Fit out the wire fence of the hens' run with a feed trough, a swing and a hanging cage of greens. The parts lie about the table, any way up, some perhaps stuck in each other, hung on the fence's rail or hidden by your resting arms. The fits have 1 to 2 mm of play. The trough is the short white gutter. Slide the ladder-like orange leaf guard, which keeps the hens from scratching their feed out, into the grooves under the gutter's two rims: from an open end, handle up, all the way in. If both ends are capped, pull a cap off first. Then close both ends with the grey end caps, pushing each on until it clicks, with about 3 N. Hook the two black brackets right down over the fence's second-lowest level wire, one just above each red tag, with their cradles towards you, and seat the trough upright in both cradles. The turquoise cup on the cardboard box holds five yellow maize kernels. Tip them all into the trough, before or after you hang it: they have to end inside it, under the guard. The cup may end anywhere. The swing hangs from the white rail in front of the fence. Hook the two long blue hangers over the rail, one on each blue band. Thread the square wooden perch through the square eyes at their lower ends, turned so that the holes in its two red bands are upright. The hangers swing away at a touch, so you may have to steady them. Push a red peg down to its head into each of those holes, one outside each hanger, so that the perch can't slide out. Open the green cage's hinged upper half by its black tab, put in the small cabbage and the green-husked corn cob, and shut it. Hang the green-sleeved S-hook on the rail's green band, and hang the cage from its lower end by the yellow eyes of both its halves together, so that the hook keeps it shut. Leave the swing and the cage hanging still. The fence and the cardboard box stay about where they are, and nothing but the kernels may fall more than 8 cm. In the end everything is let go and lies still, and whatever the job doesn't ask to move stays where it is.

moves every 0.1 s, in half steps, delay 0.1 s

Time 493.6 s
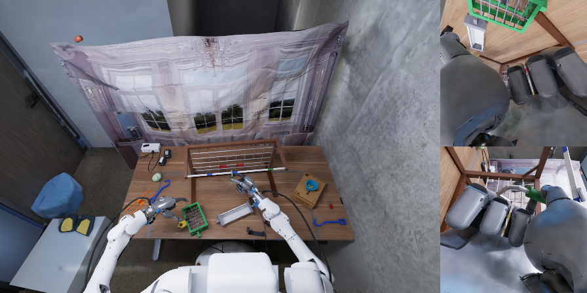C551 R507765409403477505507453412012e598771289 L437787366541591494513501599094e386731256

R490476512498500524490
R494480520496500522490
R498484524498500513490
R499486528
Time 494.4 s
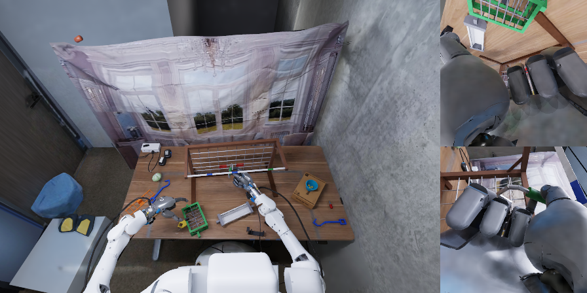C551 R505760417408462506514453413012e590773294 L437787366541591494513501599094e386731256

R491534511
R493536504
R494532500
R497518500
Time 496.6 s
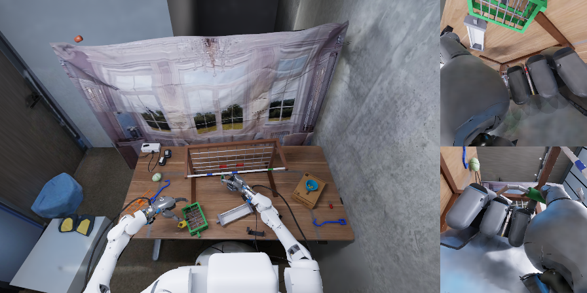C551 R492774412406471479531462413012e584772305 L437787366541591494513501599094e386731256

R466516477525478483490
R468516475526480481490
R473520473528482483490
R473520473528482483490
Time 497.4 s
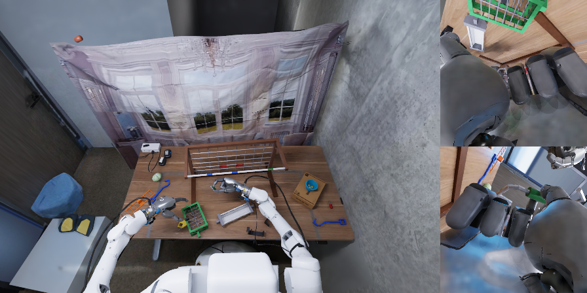C551 R481784399414511450548486414012e579765319 L437787366541591494513501599094e386731256

R500528473529492479490
R503524473529492479490
R507524472529492479490
R511522474531494477490
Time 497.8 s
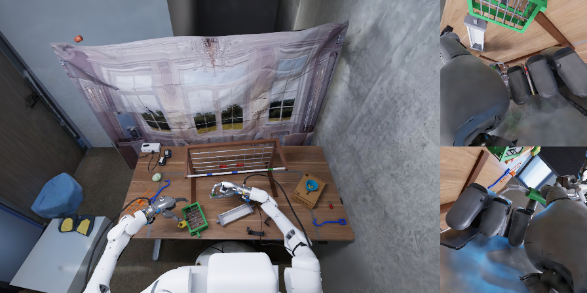C551 R481791393421535450552496415012e583764319 L437787366541591494513501599094e386731256

R515522475531494477490
R519524474528496477490
R524526475528498477490
R528524477526500476490
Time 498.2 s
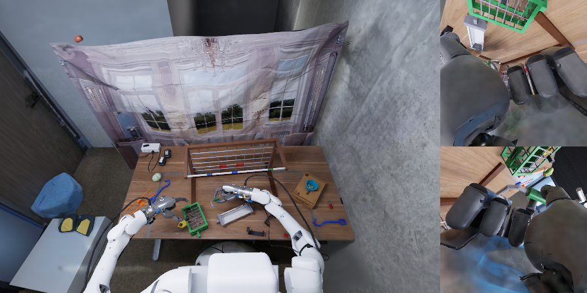C551 R484797388431559457555504417012e591763317 L437787366541591494513501599094e386731256

R533520480526500476490
R538518482528502474490
R543518485528502474490
R545516483526502476490
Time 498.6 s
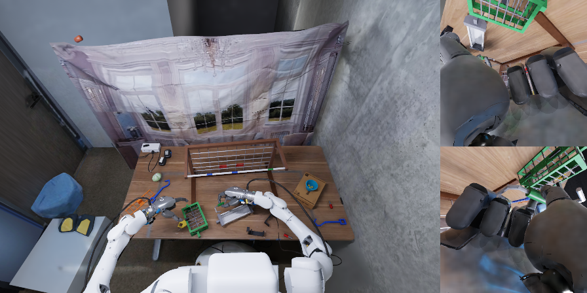C551 R492803384445578471556510418012e602761311 L437787366541591494513501599094e386731256

R549514488525504474490
R551514488524506473490
R557510494524506473490
R560508494524506473490
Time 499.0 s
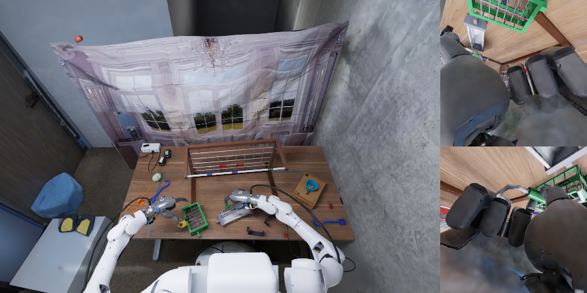C551 R503807382462592488556513418012e611757303 L437787366541591494513501599094e386731256

R564504498524508473490
R565502500521508473490
R566498501521508473490
R569496504520508471490
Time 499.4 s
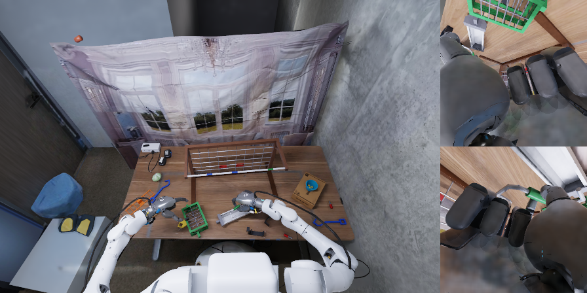C551 R517809383482598505555515418012e619751297 L437787366541591494513501599094e386731256

R542496502512504484490
R542492505512506484490
R560490510517508477490
R546490506511506482490
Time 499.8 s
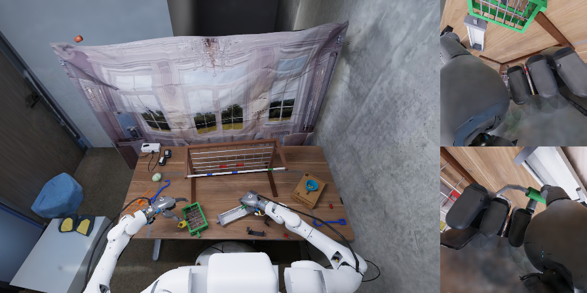C551 R528808384498599517553515417012e624746293 L437787366541591494513501599094e386731256

R545488508511506482490
R559484514514508477490
R549486512512506481490
R546482512512506481490
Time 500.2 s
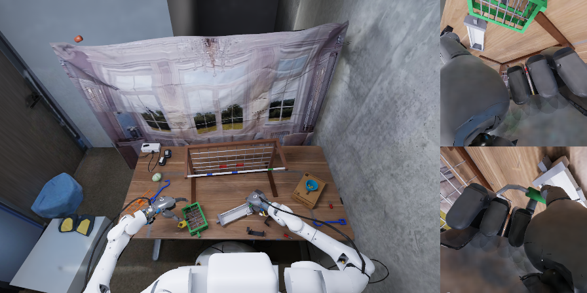C551 R539806387514596525551514415012e628741291 L437787366541591494513501599094e386731256

R557478515515508478490
R548478513512506484490e505494485
R545478513511506482490e502500485
R554470518514508477490
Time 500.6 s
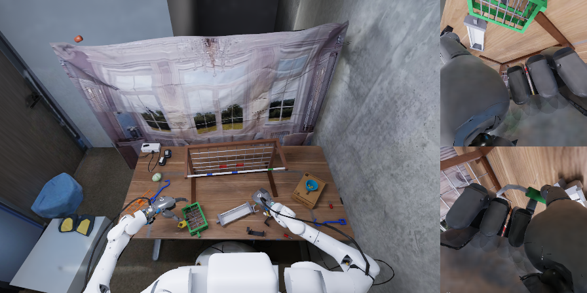C551 R550803390529590532549514414012e629738289 L437787366541591494513501599094e386731256

R545472516512506481490
R546466517514506479490
R557456524519508474490e503498489
R557444526524508473490e499506487
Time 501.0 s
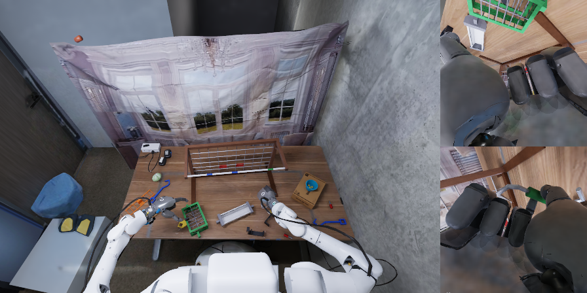C551 R561797394546580539547515413012e630736289 L437787366541591494513501599094e386731256

R550444522522508474490
R539442521524506473490
R532440523525506474490
R518440519528504477490e489530491
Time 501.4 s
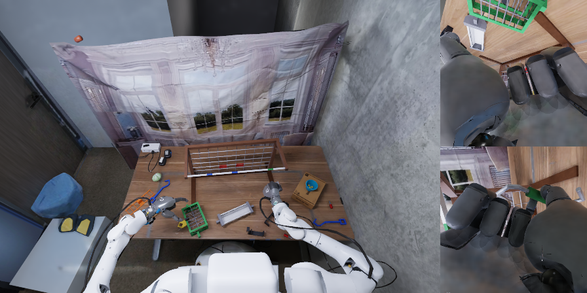C551 R572785399563561548546521414012e630737287 L437787366541591494513501599094e386731256

R509438516531504480490e484538488
R500446508530504483490
R493448510530502483490
R481454506529502484490
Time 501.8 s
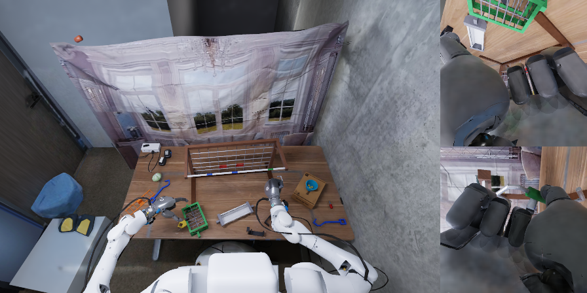C551 R574772403573537558548533419012e627743286 L437787366541591494513501599094e386731256

R480452508530502486490
R474458505532500487490
R474458505534500487490
R481482503519500494490
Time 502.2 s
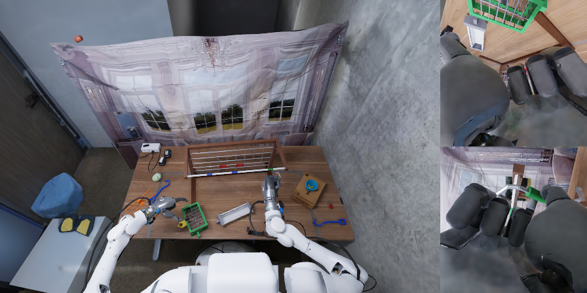C551 R570760404577513563552546428012e623751285 L437787366541591494513501599094e386731256

R491502502
hold
R500496500
hold
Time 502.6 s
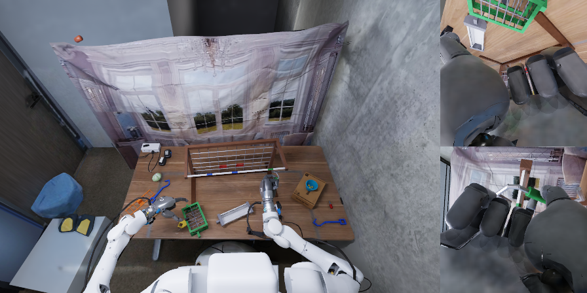C551 R568760404577509564552548430012e620754286 L437787366541591494513501599094e386731256

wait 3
R491498514
R483498526
R482500533
R482502533
R485506531
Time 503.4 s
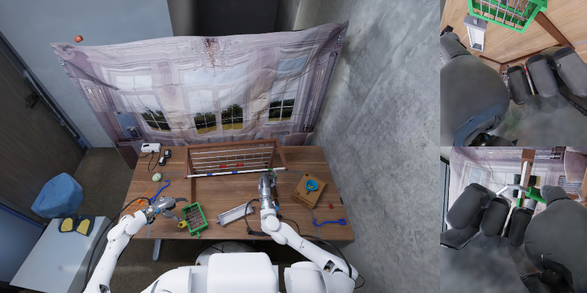C551 R566759409577509563552549430012e617757288 L437787366541591494513501599094e386731256

R486510526
R489514521
R492516518
R494518514498504504490
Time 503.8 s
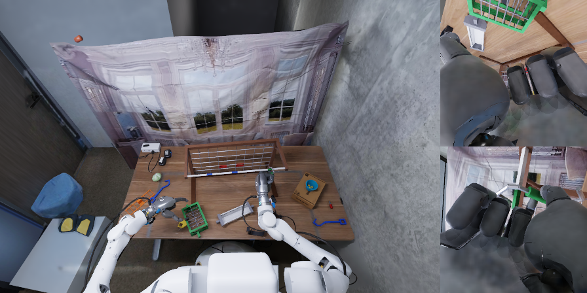C551 R563761413577509564552549430012e613760292 L437787366541591494513501599094e386731256

R494516511497508506490
R493516507495512507490
R494514503495514507490
R494510503498508504490
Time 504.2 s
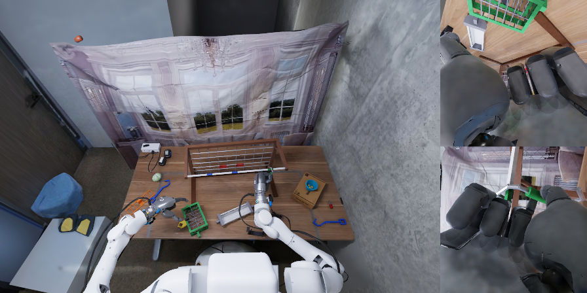C551 R562764415580514558545549426012e608764294 L437787366541591494513501599094e386731256

R497504503
R501502501500500500519
R500500500499500501519
R500502500499500501513
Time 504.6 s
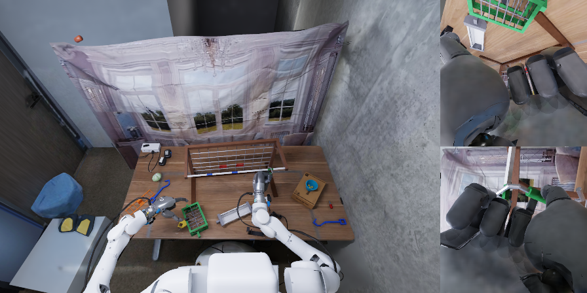C551 R562765415581515556543549424018e606765295 L437787366541591494513501599094e386731256

hold
hold
hold
hold
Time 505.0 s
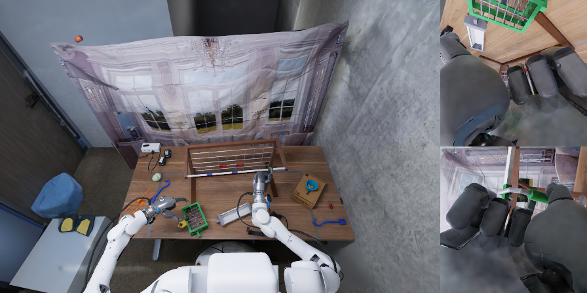C551 R562765415581515556543549424025e605765295 L437787366541591494513501599094e386731256

R489502494
R478504485
R481504488
R481506488
R482506487e481516485
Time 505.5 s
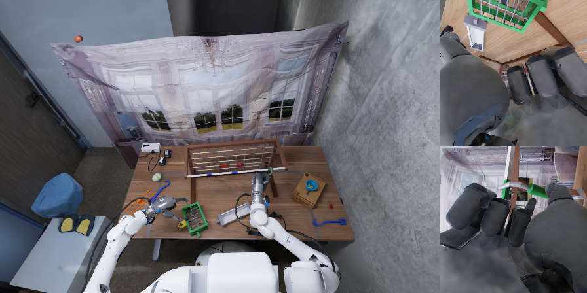C551 R559765413582515556543550424025e604767294 L437787366541591494513501599094e386731256

R479506486e479518484
R489506491
R492504491
R489504491
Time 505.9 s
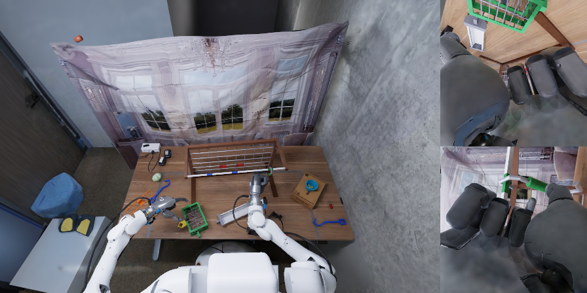C551 R557766412581515556543550424025e601769293 L437787366541591494513501599094e386731256

R485506489
R485506489
R488504490e484512482
R493504493e487512482
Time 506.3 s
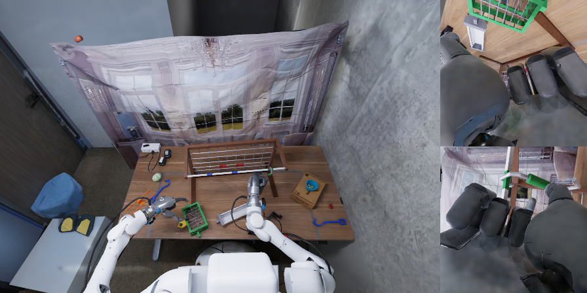C551 R554766410581515556543550424025e600770292 L437787366541591494513501599094e386731256

R499506496
hold
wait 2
R505520487487494507500
R511540476475488515500
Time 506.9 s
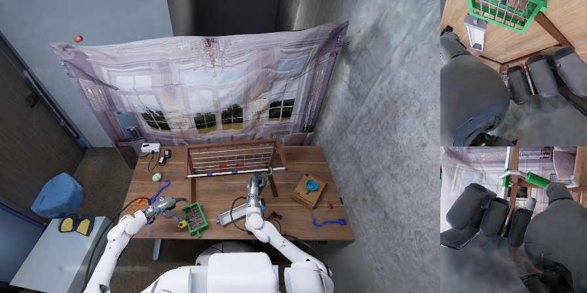C551 R554768409581518556543548424025e599770290 L437787366541591494513501599094e386731256

R517540471474486519500
R518538472472486520500
R518538472472486520500
R519534474474486519500
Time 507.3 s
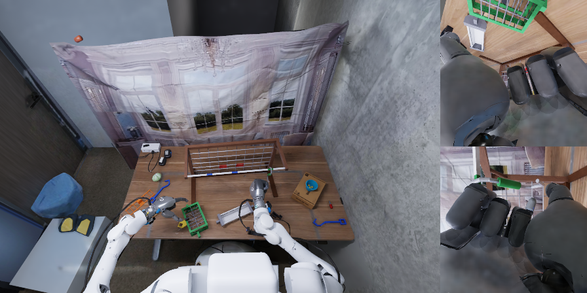C551 R555778404570541558545538419025e608766285 L437787366541591494513501599094e386731256

R521536473474488519500
R522536474472488517500
R521538475472486517500
R522536477474486519500
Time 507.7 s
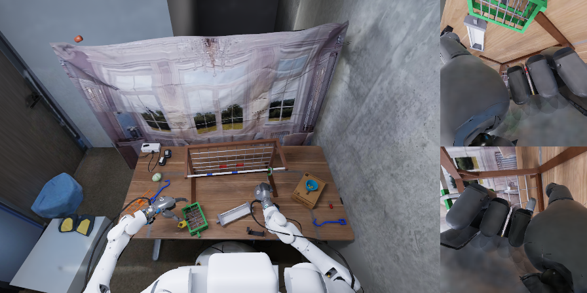C551 R557787398556563554549528417025e618757280 L437787366541591494513501599094e386731256

R525540477472488517500
R528542477472488517500
R526542478472488517500
R529544479472488517500
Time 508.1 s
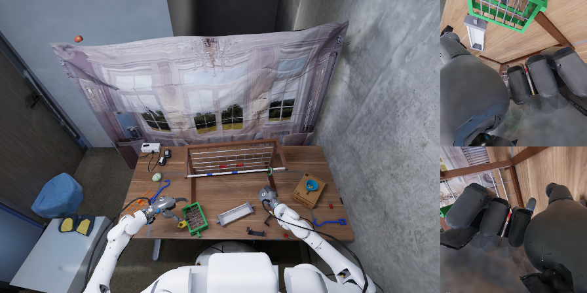C551 R559795393540580544555518418025e625748278 L437787366541591494513501599094e386731256

R526546478472488517500
R528546477471488516500
R526546478470488517500
R525544483471488519500
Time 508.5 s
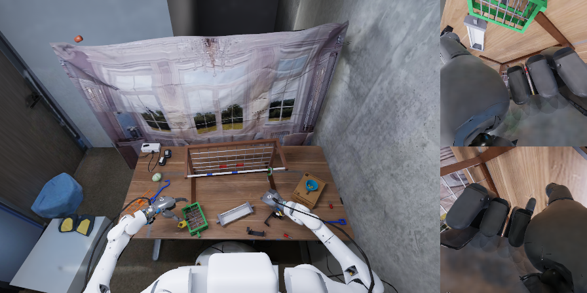C551 R562805386523593529561509421025e629742279 L437787366541591494513501599094e386731256

R522542485475488517500
R519536485480490513500
R515528489483492511500
R509516498490496507500
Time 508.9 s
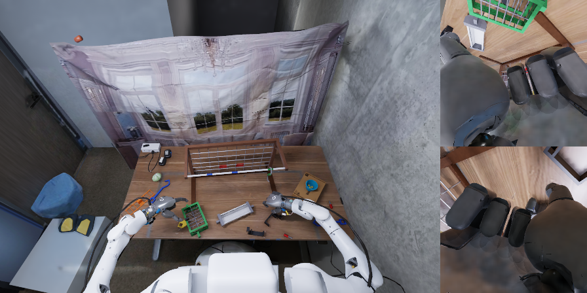C551 R566813382510599514567504426026e629740284 L437787366541591494513501599094e386731256

R507512499491496505500
R503514494490496507500e489514518
R504514496491496505500e489516518
R504512496491496505500
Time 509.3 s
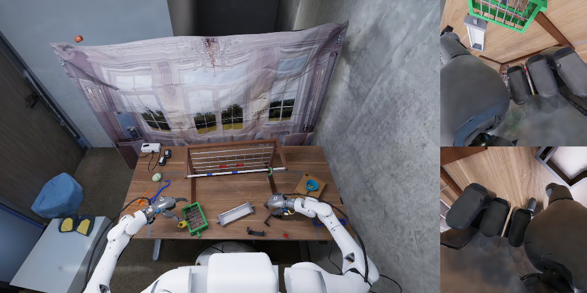C551 R567816381506600507569501428026e628741288 L437787366541591494513501599094e386731256

R504510496493496507500
R503512497493498507500
R502512496493498504500
R501506499
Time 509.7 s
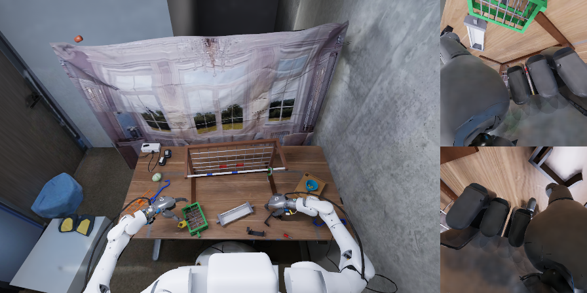C551 R568819380501600502571500430026e627743291 L437787366541591494513501599094e386731256

hold
hold
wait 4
R499530499499498501500
R499560499
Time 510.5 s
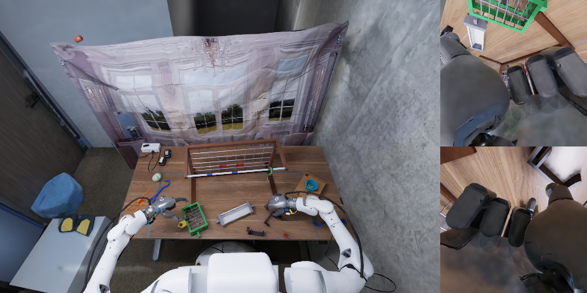C551 R568820380501600501572500430026e626743293 L437787366541591494513501599094e386731256

R497556497
R497542500
R500540503501498501500
R500536500
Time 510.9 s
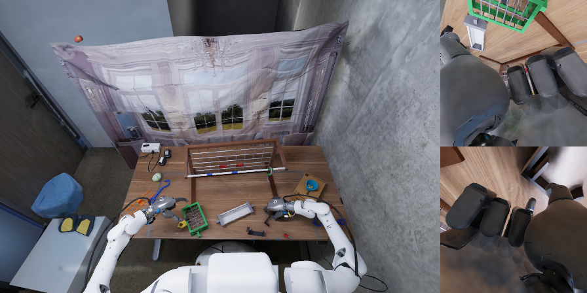C551 R568830379500600500572500431026e623748294 L437787366541591494513501599094e386731256

R500526500
R500514500
R500510500
R500508500500500500482
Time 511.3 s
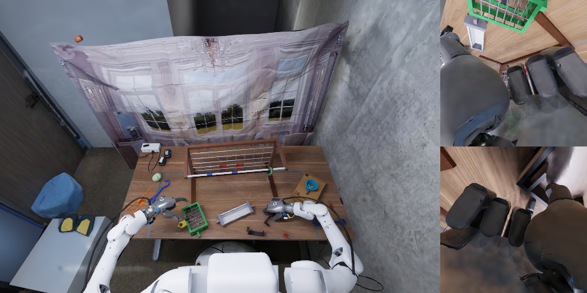C551 R567835379500600500573500431026e621750295 L437787366541591494513501599094e386731256

R500506500500500500482
R500504500500500500485
R500502500500500500493
hold
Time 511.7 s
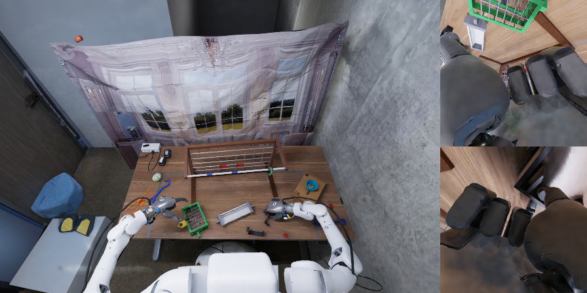C551 R567836379500600500572500431004e621750296 L437787366541591494513501599094e386731256

hold
hold
R500472500
R500446500
R501430504
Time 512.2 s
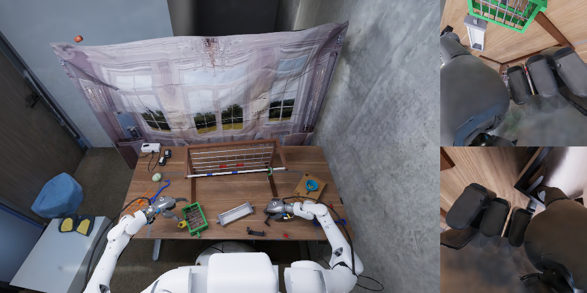C551 R567833379500600499572500431004e621749295 L437787366541591494513501599094e386731256

R503432500
R503460500
R501486501
R500500497
